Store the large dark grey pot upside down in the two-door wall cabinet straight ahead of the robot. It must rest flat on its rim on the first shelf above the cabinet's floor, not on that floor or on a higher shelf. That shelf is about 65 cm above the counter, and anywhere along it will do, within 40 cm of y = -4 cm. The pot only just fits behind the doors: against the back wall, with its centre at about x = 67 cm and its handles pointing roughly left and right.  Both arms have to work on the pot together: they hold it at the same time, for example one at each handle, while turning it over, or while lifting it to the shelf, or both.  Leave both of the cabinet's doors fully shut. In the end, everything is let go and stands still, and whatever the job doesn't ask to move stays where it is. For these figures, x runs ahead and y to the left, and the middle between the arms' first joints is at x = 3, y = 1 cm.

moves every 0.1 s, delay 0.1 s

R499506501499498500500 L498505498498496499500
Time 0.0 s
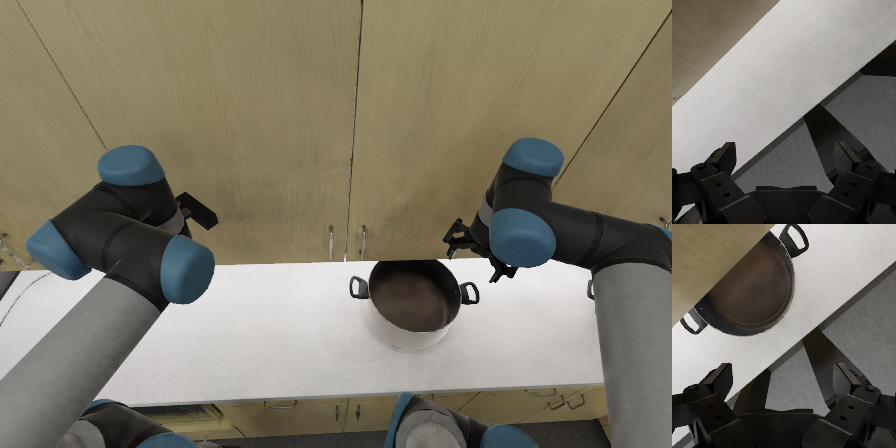C549 R573649347500600501578501437085 L426652343498600499578501437085

R498512502499496501500 L496509496496492499500
R496517502499495501500 L495513495494489498500
R497514501499496501500 L496512496495491499500
R496515500498496501500 L496513495494490498500
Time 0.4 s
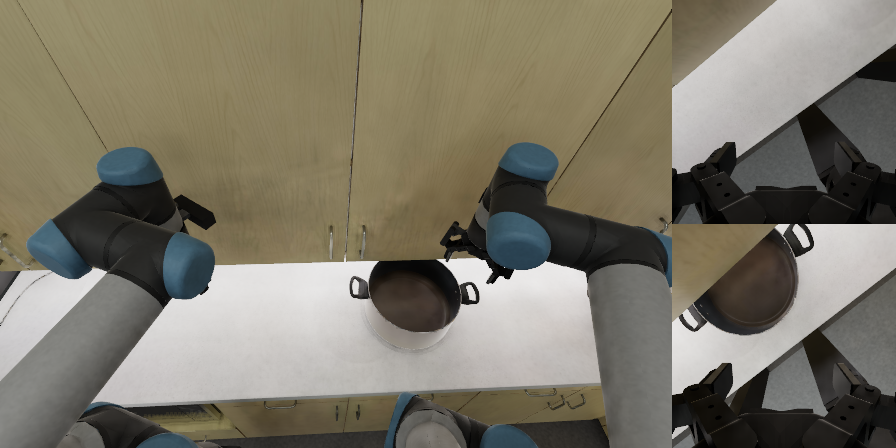C549 R573653348500600501580501440085 L425654342500600495583497444085

R497516500498496501500 L495514494494489498500
R495519500498495501500 L494515493493488498500
R496515500498496501500 L495513494494491499500
R496515500498495501500 L496512494494491499500
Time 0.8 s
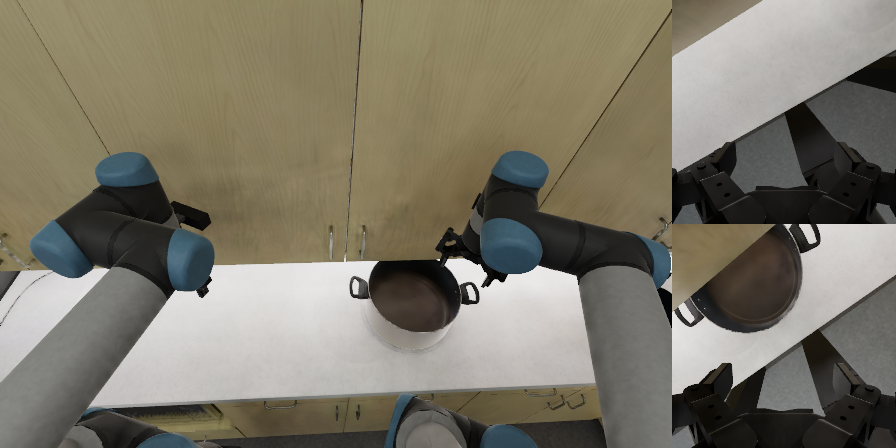C549 R572658349499600499583500444085 L424658341504599489589491456085

R496516500498495501500 L496513493494490499500
R495519499498495501500 L495515492493488498500
R496515499498496501500 L495513493494491499500
R496515499499496501500 L495512493494490499500
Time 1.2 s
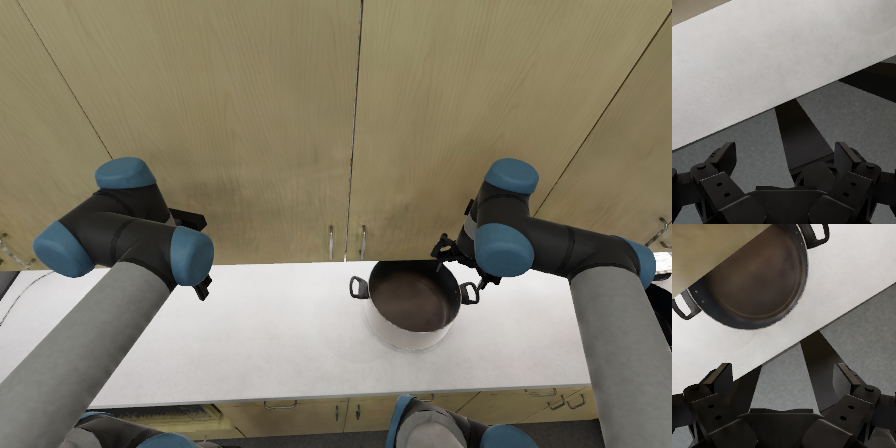C549 R571663349498600497586500449085 L422661339508598484594487467085

R495516499499495501500 L496512493494490499500
R494519498498495501500 L495514492493487498500
R495515498498496501500 L496512493494491499500
R496515498498496501495 L496512493494490499500
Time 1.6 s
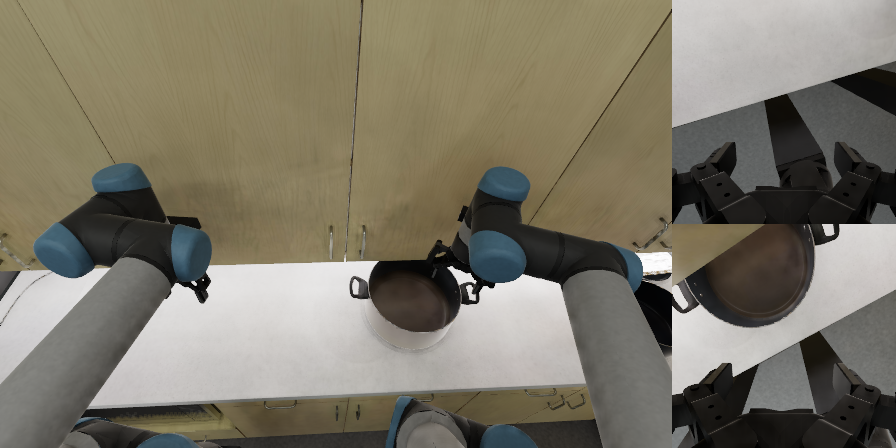C549 R569667349498600496589500454085 L421665337512597479597483481085

R495516498499495501495 L497512493493490499500
R494518498498495501500 L496514492492487498500
R495514498498496501500 L497510493494491499500
R496514498498496501500 L496510493494491499495
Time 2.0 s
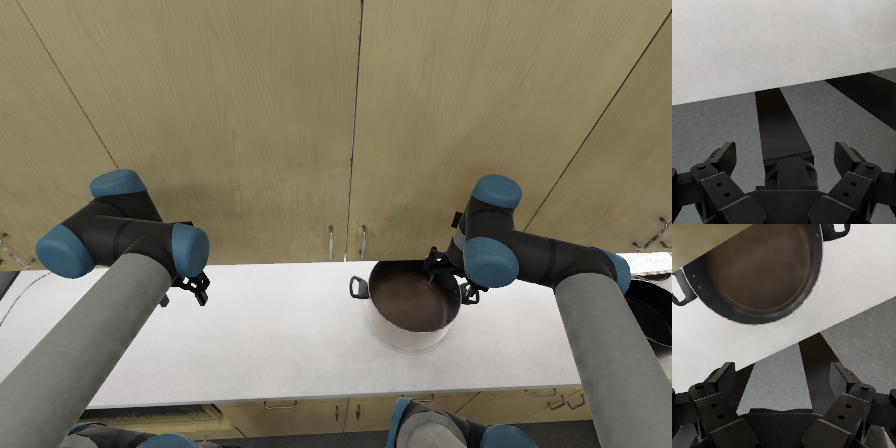C549 R568672349497600495591501458080 L420668336517595474598481494085

R495515498499495501500 L497510493494490499495
R494518497499495501500 L496513492492487498495
R495513498499496501500 L498510494494491499500
R495514497498496501500 L497510494494491499500
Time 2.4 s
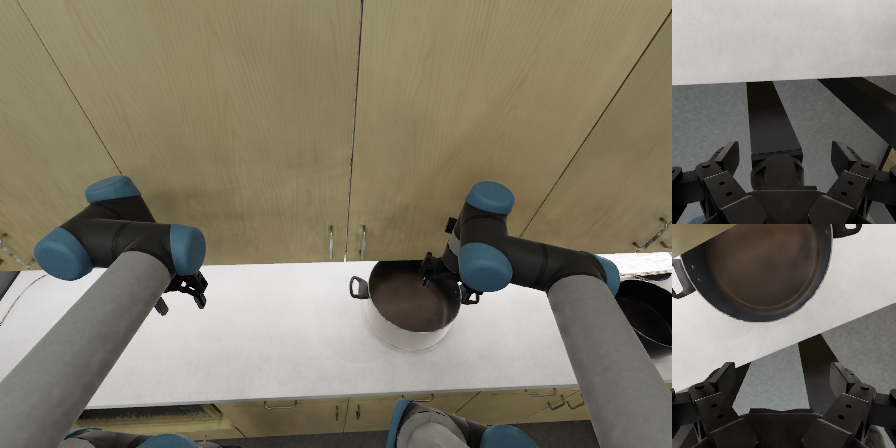C549 R566677348496600494593501463080 L419671334523593470597479508080

R495515497498495501500 L497510493494490499500
R494518496498495501500 L496512492492487498500
R496512497499496501500 L498509494494492499500
R495513497499496501500 L498509494494491499500
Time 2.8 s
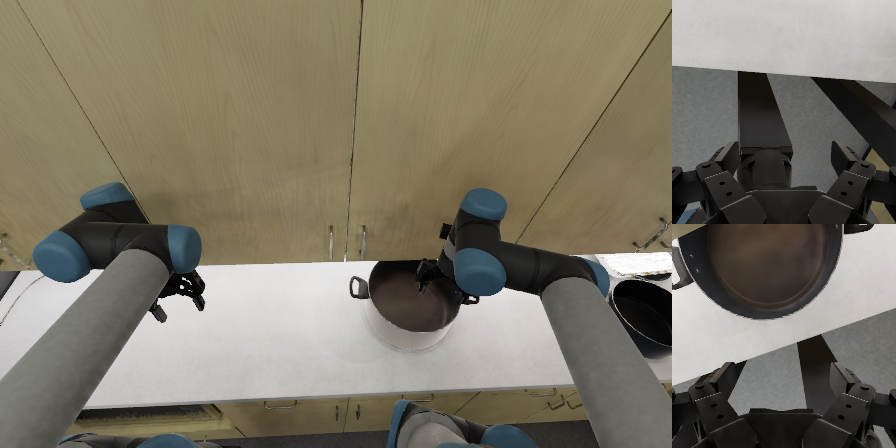C549 R565681348496600492595501468080 L418674333528590467595478521080

R495514497499495501500 L498510493493490499500
R494518497498495501500 L497512493491487499500
R494517497498494502500 L498512493491487499500
R493518496499494502500 L498512493491486499500
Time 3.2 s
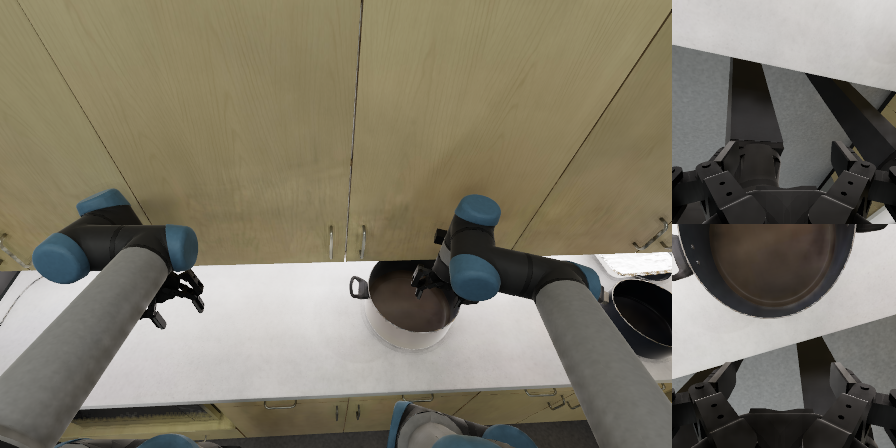C549 R563686348495599491596502473080 L417677332534587464591479535080

R494517496499494502500 L498511493491487498500
R493517496499495501494 L498511494491487498500
R494517497499494501494 L498511494490487498500
R493515496499494501495 L498510494491487499500
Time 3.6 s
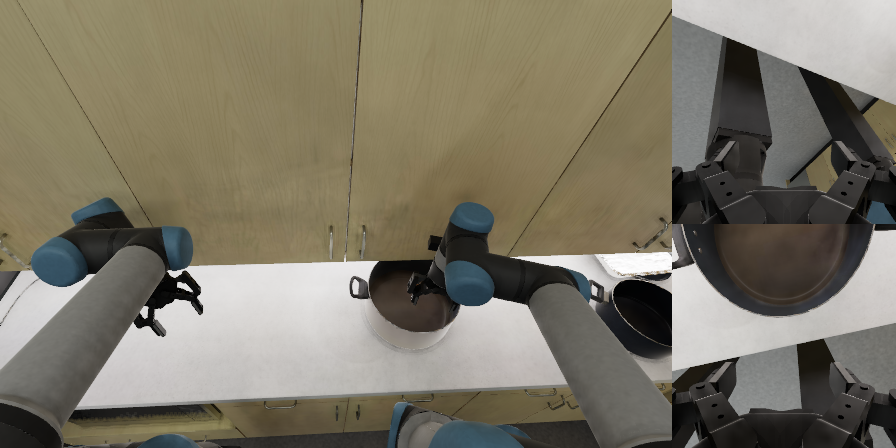C549 R562691347494599490598503480077 L417680330542582462584481551080

R494516497499494501500 L498510494490487499500
R493516497499494501500 L498511495490486499500
R494515497499494501500 L498510495491488499500
R494515496499494501500 L499510496491488498495
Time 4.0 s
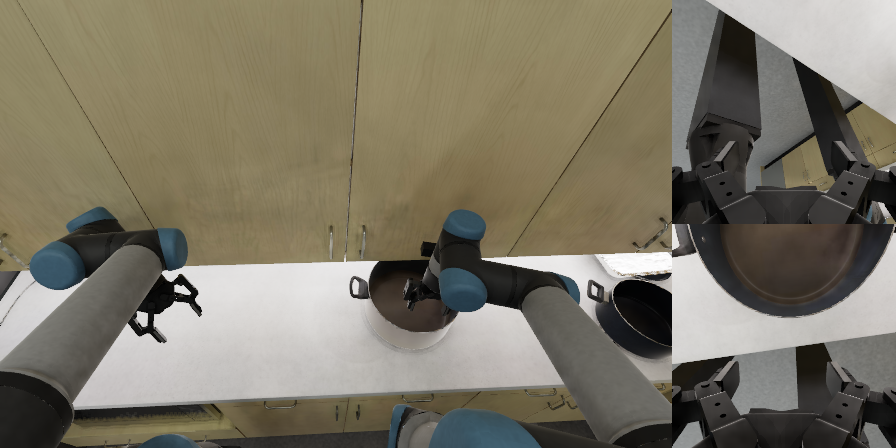C549 R560696346494599489599504487074 L416683329550577460574487566080

R494516497499494502500 L499510496490487498495
R494515497500495501500 L499510496490488498495
R494514497500494501500 L498510496489488499500
R493515496500493501500 L499511497488487499500
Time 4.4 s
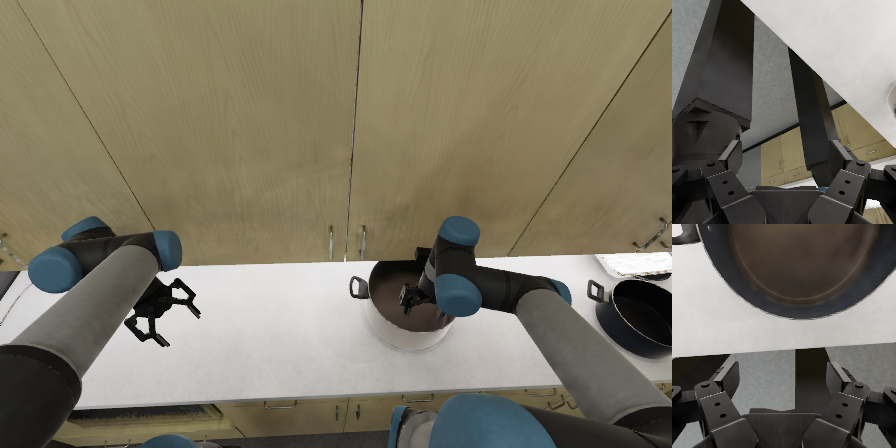C549 R558700346494599489600506494074 L415686329557572460563493577075

R494513497499494502500 L499510497490488499500
R494513497500494501500 L499509498490488499500
R494514498500494501500 L498510498489487498500
R495513497500494501500 L499509499489488498500
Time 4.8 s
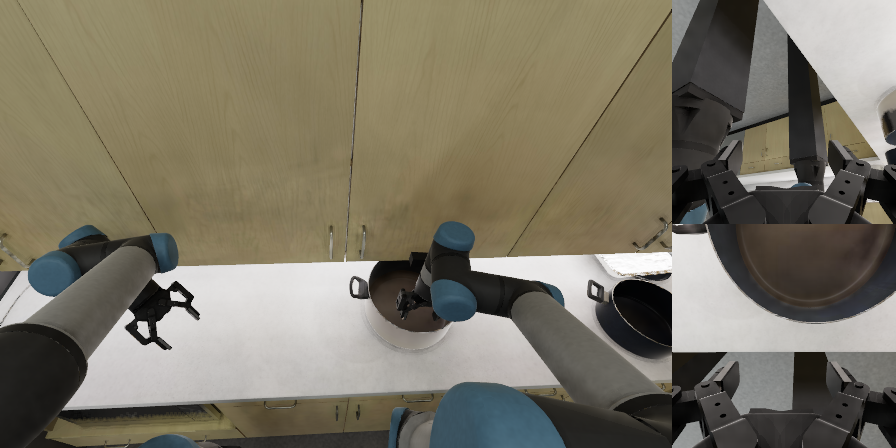C549 R556704346493599489600507502074 L415689329564566461551502586074

R494513498500494501495 L499509500489488498500
R494514497500493501495 L499510500488487499500
R494512498500495501500 L498509500490489499500
R495512498500495501500 L498509500489489499500
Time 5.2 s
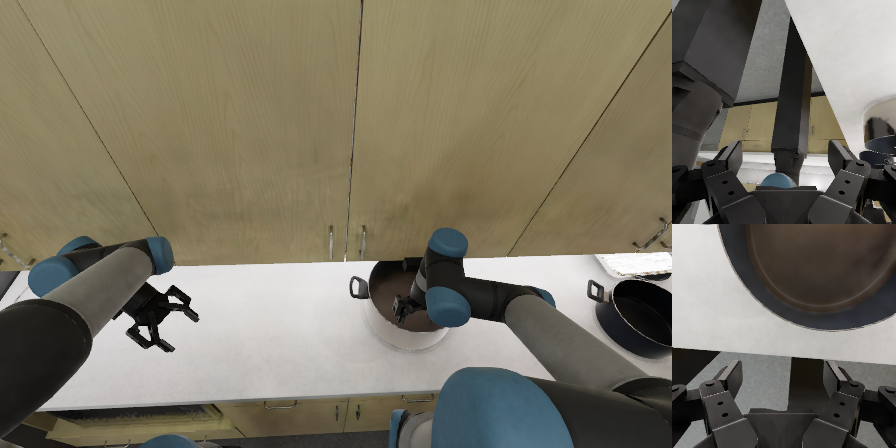C549 R554709346493599490599508509069 L414692329571560463537513592074

R494513498500494501500 L498510501487488498500
R492517498501491502500 L498514502483484498500
R492516498501491502500 L498514503484485498500
R492515499502491502500 L497514504483485498495
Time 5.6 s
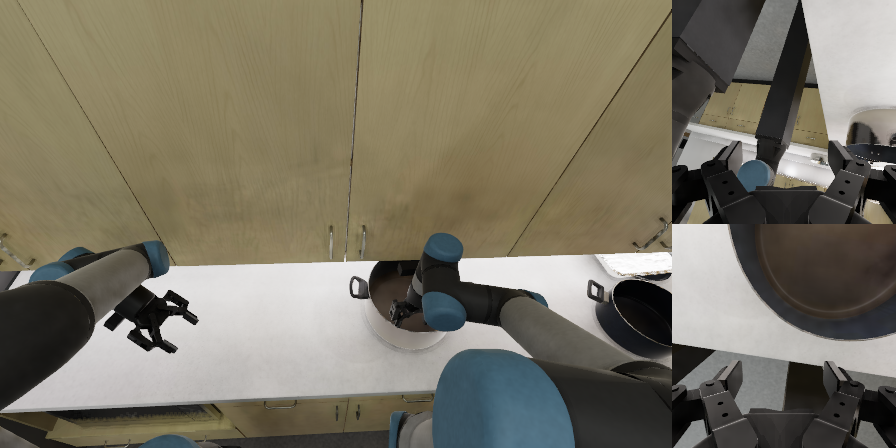C549 R552713346493599491598509517069 L414696330578552466523527594074

R492515499501491501500 L497515504483485497495
R492514500501491501495 L496515504482485497494
R492514500501491501495 L497515504483486497500
R495510499501494501500 L497510503488491499500
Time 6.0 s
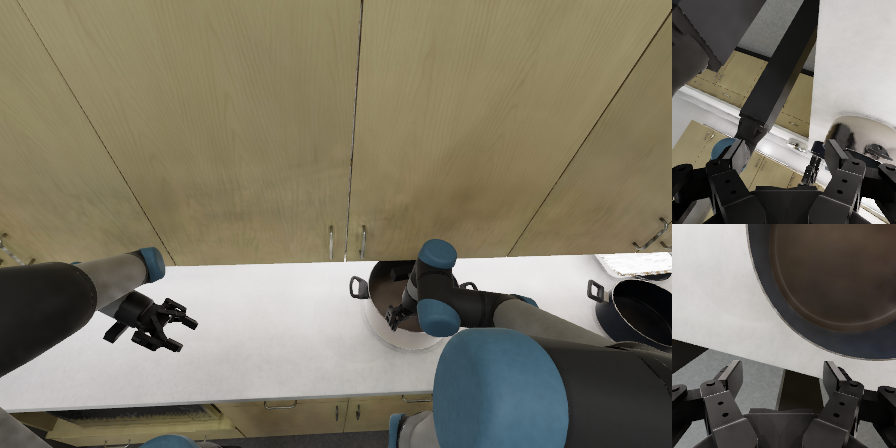C549 R550717347492599492595510528067 L412701332586543471507546589069

R495510499501494501500 L498510503488492499500
R495510500502494501500 L497512503487491498500
R495509500501494501500 L498511503488491498500
R495508500501494501500 L497511503488491498500
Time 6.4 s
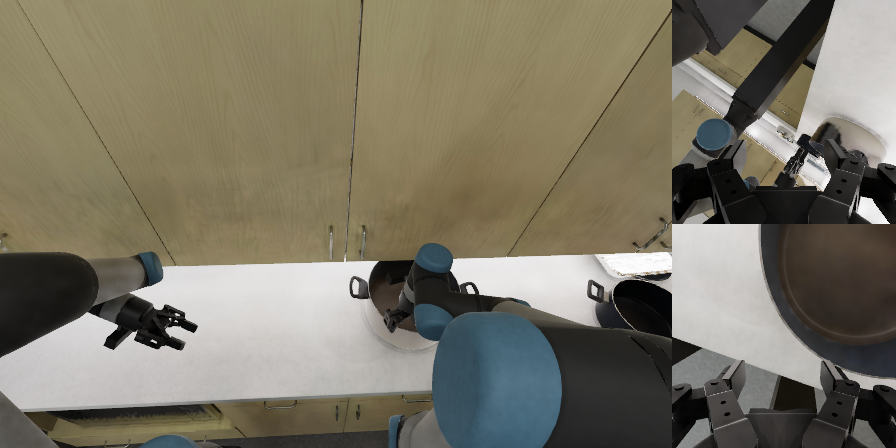C549 R548720348492599494593510536064 L411705333589537475498559581068

R494508501501494500500 L497512504487491498500
R494509501502494500500 L497513503487492498500
R495508501502494501500 L498512503488492498500
R496508501502494501500 L498512503487492498500
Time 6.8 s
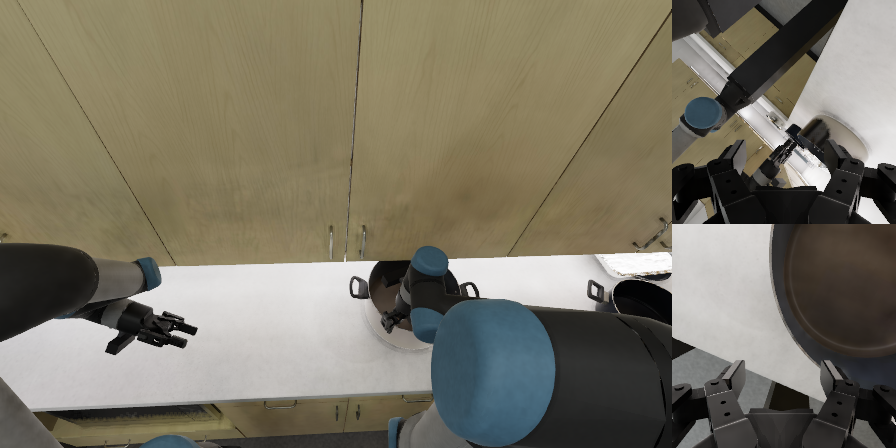C549 R547723349492600496590509543064 L410709335593532479492570571068

R495508501502494501500 L497513503487492497500
R495508502502494500500 L497513503487492497500
R495508503502494500500 L497514503487492497500
R496507503502494500500 L497514504486492498500
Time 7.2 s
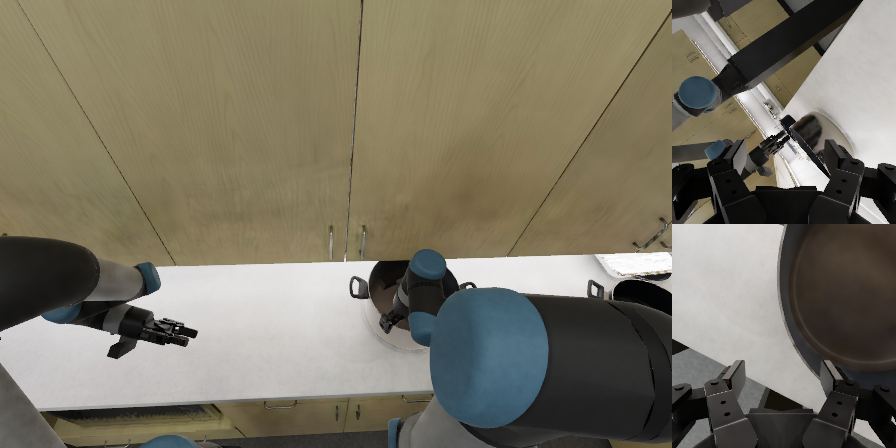C549 R545725351491600499587508549064 L409714336595526484488580559068

R496506503502494501494 L497514504487493498495
R495506503502494501494 L497514504487493498495
R495507504502494501495 L497515503487493497495
R495507504502494500500 L497515504487493497500
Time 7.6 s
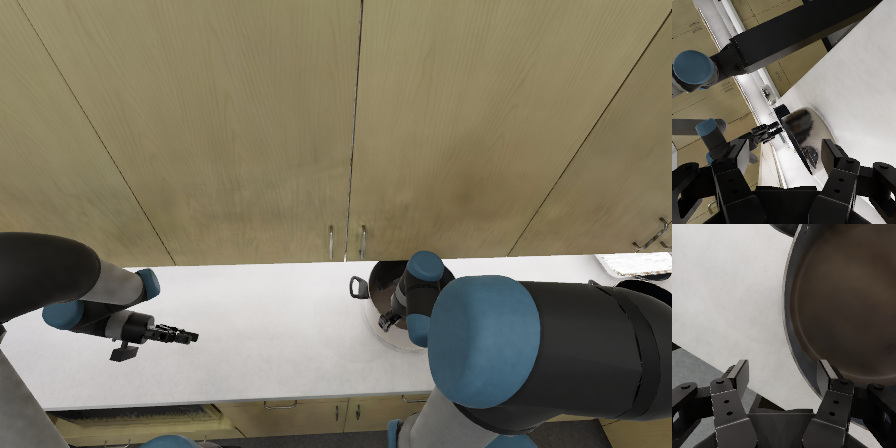C549 R544726353490600502583507556059 L408719338597521489486589544063

R496506504503494500500 L497515503487494497500
R495505504503494500500 L498514503488494498500
R497504503502496500500 L498511502490496498500
R497504502501496500500 L499510502491496498500
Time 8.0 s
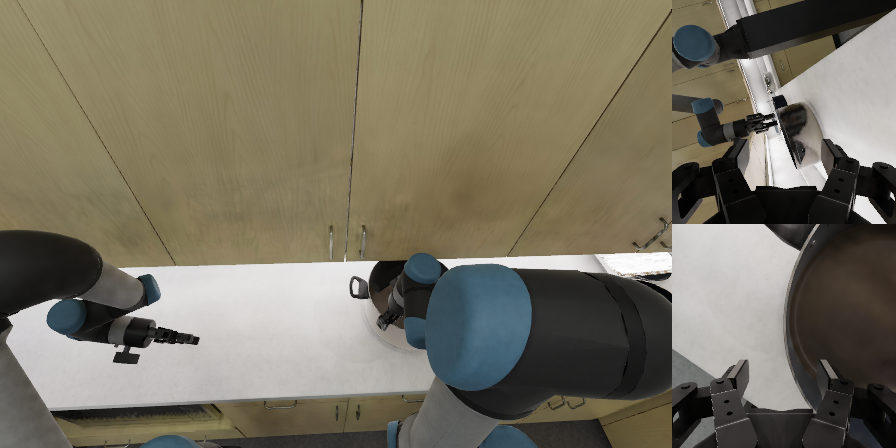C549 R542728355490599506579504562059 L407724339598517493486595530063

R497504502501497500500 L498510502492496498500
R497504503501496500500 L499510501492496498500
R497503502501497500500 L498509501493497498500
R497503502501497500500 L499508501493497498500
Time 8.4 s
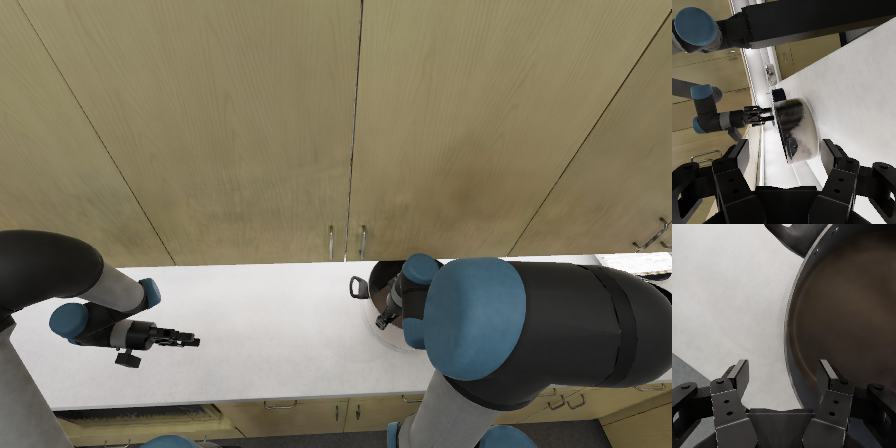C549 R542729356490599507576503565059 L407727340599514496487597520063

R497502501501497500500 L499508501494497499500
R498503500 L500505501495498499500
R498502500501498501500 L499505500496498499500
R498502501 L499505500496498499500
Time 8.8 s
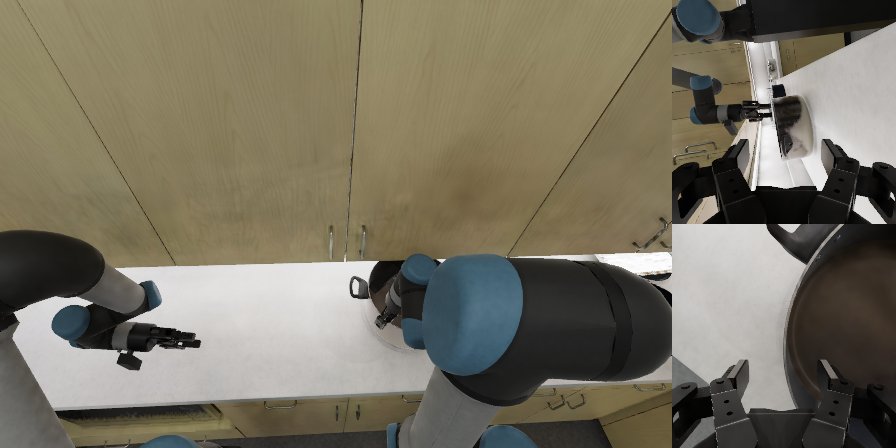C549 R541729357490599508574502567059 L406729341599512498488598514063

R498502501501498500500 L500506499496498499500
R499503500 L500505499496499499500
R499503499500498500500 L500504499496499499500
R499502500 L500504500496499499500
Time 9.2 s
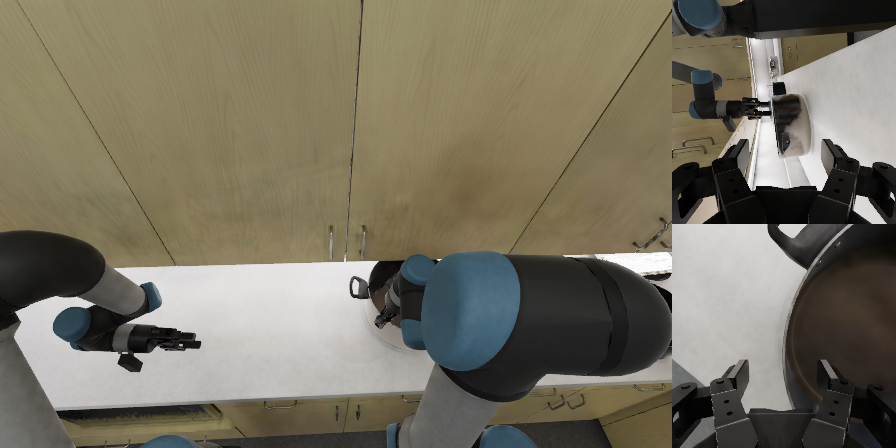C549 R541730358490599509573501568059 L406731341599511499489599510063

R499502500500498500500 L500504500497498499500
R499502500 L500504500497499499500
R499502499 L500503499497499499500
R499502499500499500500 L500503499497499499500
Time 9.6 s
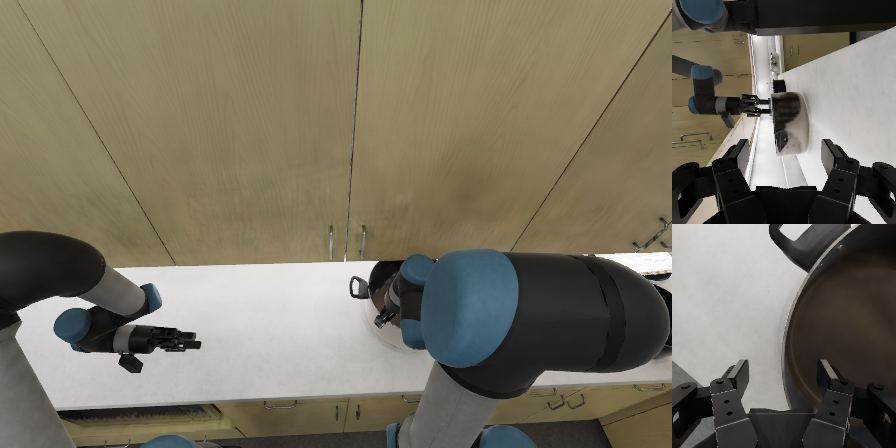C549 R540730359489599510572501570059 L406732342599511500489599506063

R499502499 L500503499
R499502499 L500504499498499499500
R499502499500499500500 L500504499497499499500
R499502499 L500504499497499499500
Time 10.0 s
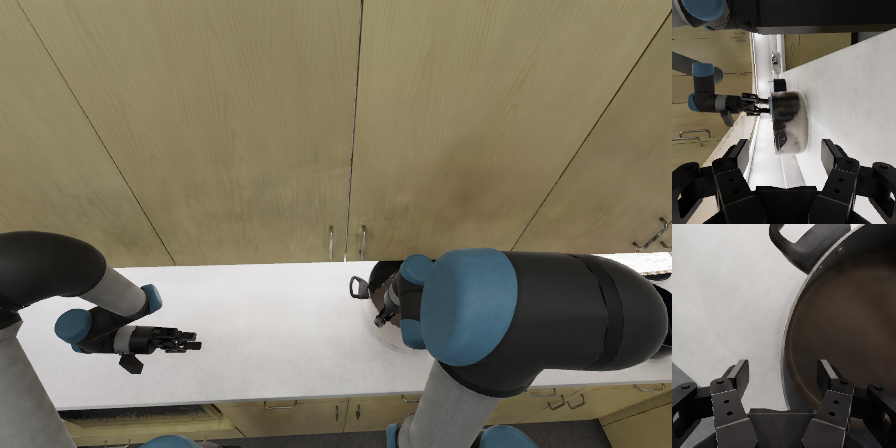C549 R540730359489599510571500570059 L406733342599510501490599504063

R498502499 L500503499497499499500
R498502498500499500500 L500503499497499499500
R498502499 L500503500497499499500
R499502499 L500502500
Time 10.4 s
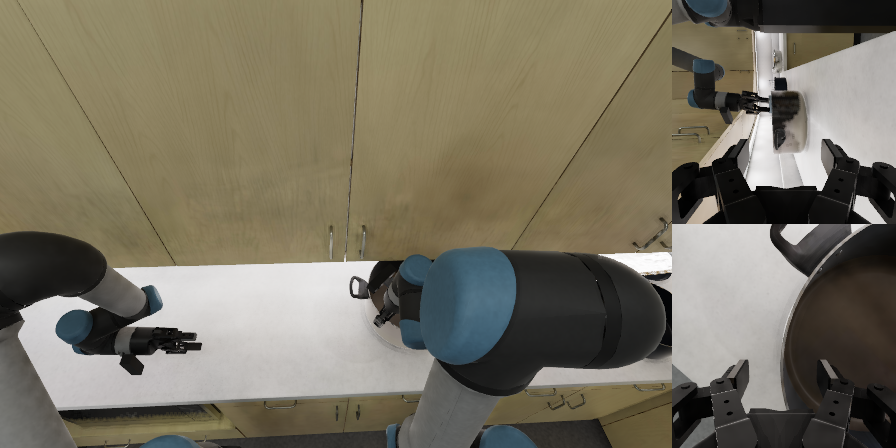C549 R540730360489599511571500571059 L406734342600509502491600501063

R499502498
R499502498
R499502498
R500501498
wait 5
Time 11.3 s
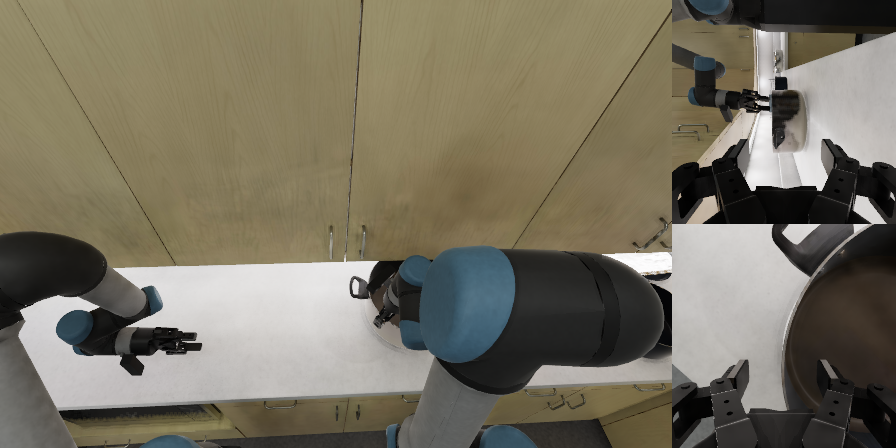C549 R540730359489599511570500571059 L406734342600509502491600500063

hold
R500504500500500500489
R500508500500500500489
R500512500500500500490
R500512500
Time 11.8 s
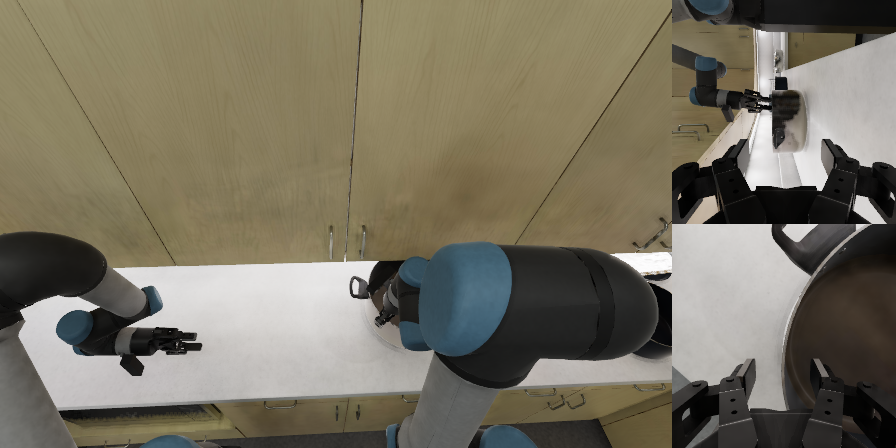C549 R540732359489599511570500571048 L406734342600509502491600500063

R500512500
R500511500
R500511500
R500508500
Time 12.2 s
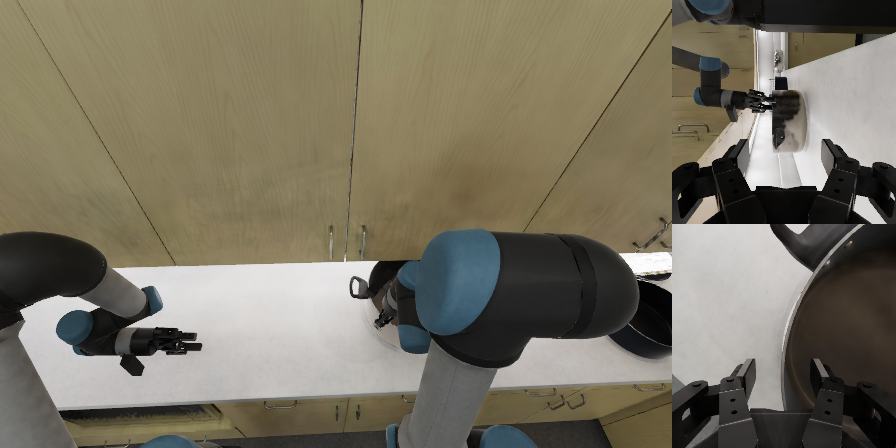C549 R540736359489599511570500571048 L406734342600509502491600500063

R500507500500500500493
R500506500500500500493
R501508499500500500494
R501507499
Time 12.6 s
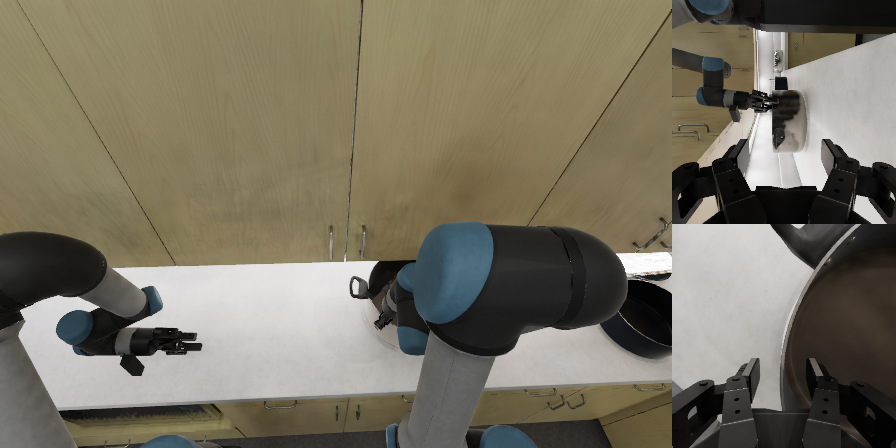C549 R540738360489599511570500571041 L406734342600509502491600500063

R500507499
R500506500
R500506500
R500505500
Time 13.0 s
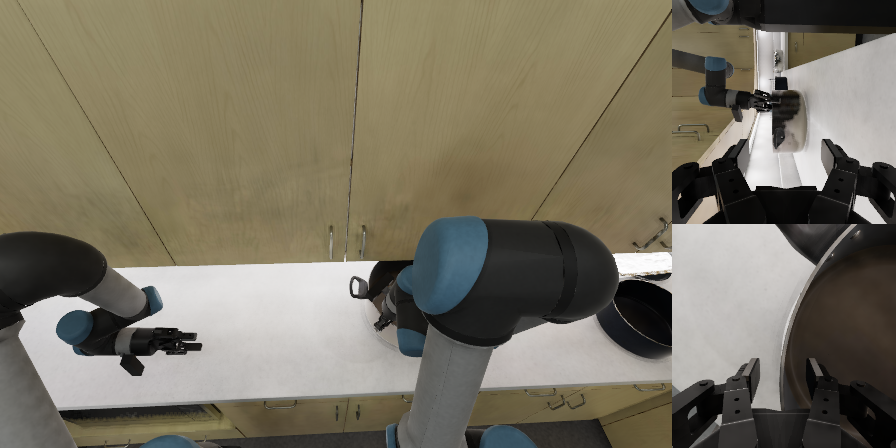C549 R540740359489599511570500571041 L406734342600509502491600500063

R500504500
R500504500
R500504500
R500504500
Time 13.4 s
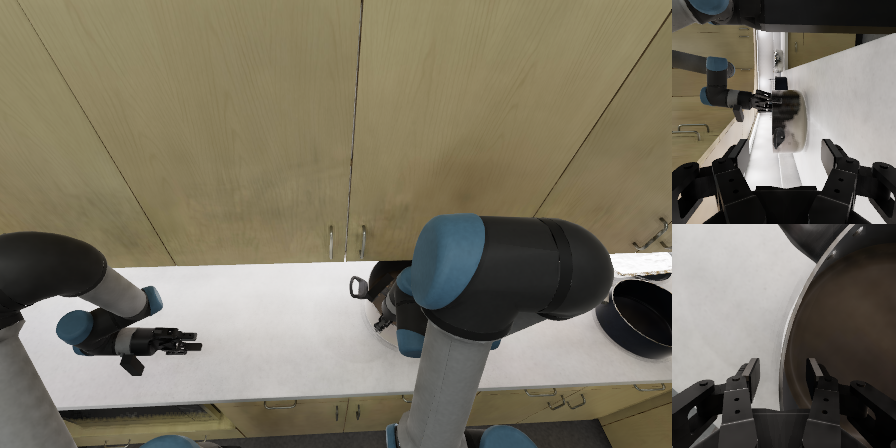C549 R540742359489599511570500571041 L406734342600509502491600500063

R500504500
R500504500
R500504500
R500503500
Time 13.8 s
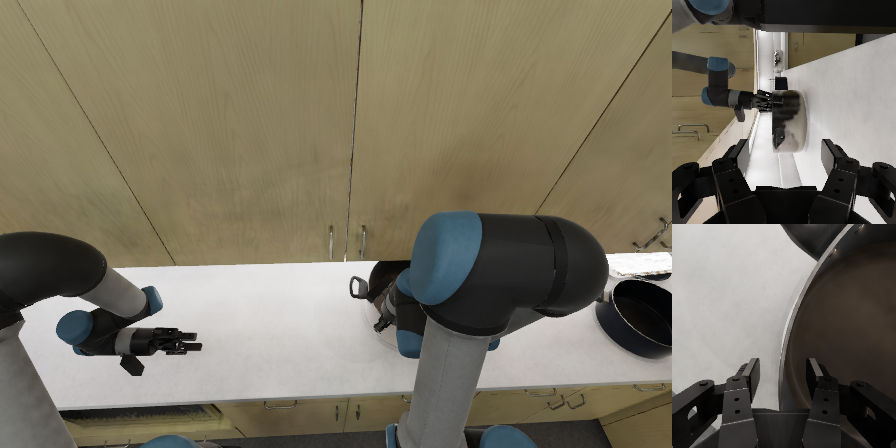C549 R540743359489599511570500571041 L406734342600509502491600500063

R500503500
R500503500
R500504500
R500504500
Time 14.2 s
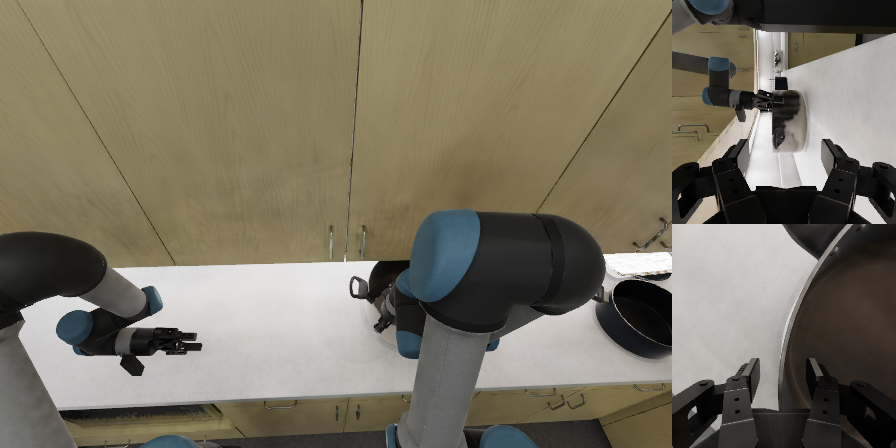C549 R540743359489599511570500571041 L406734342600509502491600500063

R500503500
hold
hold
hold
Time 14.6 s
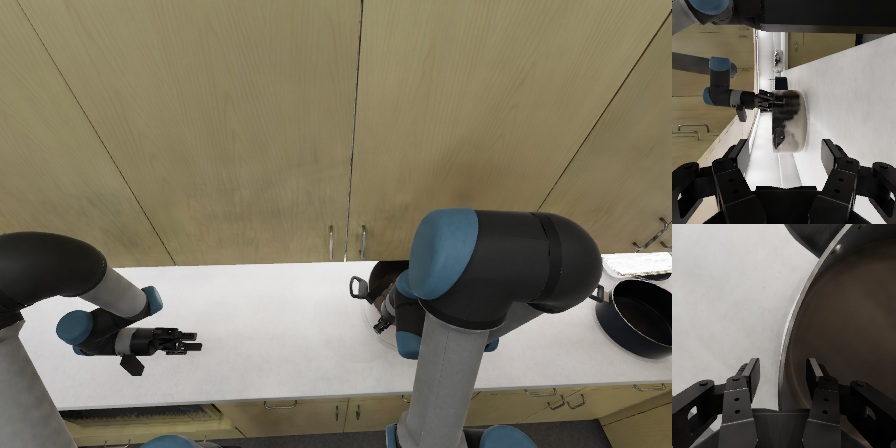C549 R540744359489599511570500571041 L406734342600509502491600500063

R500500500500501500460
R500500500500501500460
R500500500500501500461
R500500500500500500476
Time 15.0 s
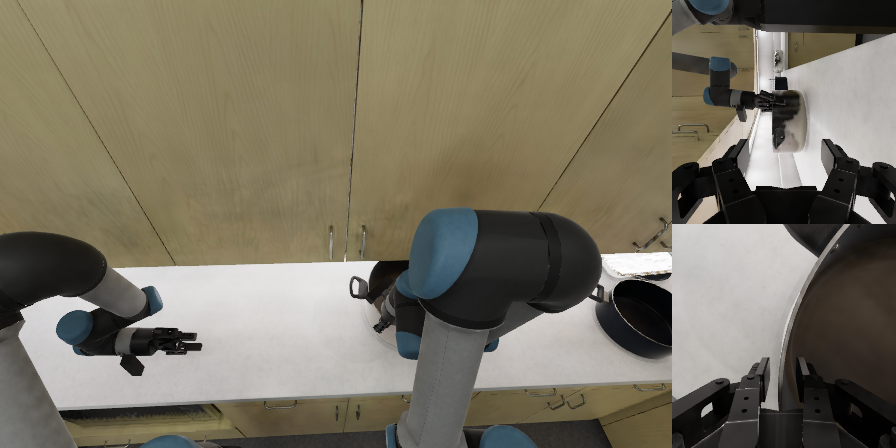C549 R540744359489599511571500571017 L406734342600509502491600500063

R500500500500500500491
R500499500500500500491
R500499500500500500491
hold
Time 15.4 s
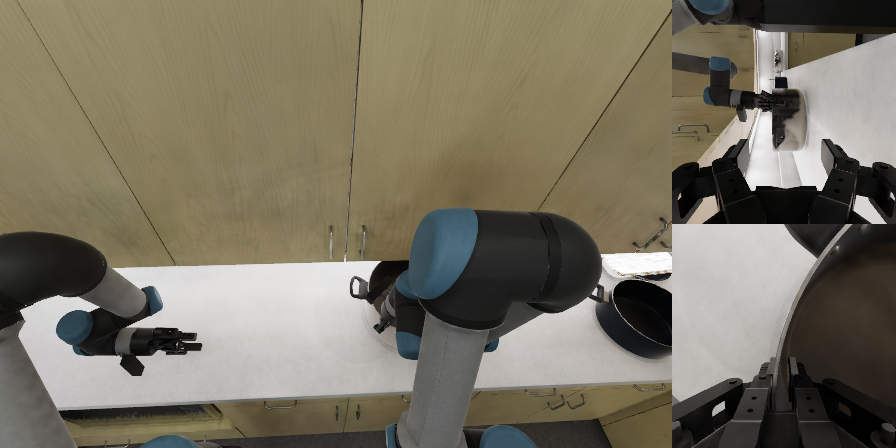C549 R540744359489599511571500571009 L406734342600509502491600500063

hold
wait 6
R494498499
R489497497500502500491
R484496496
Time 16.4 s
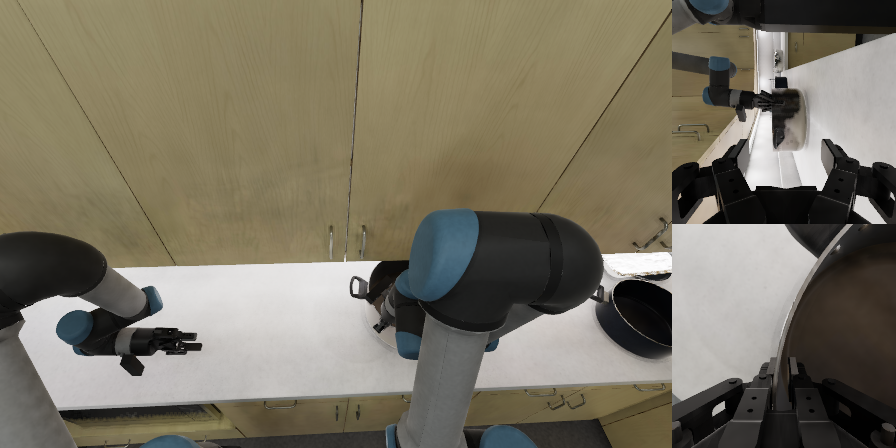C549 R539744359489599511571500570009 L406734342600509502491600500063

R485495496500503500491
R484496496501502500491
R484497497501503500491
R484499497
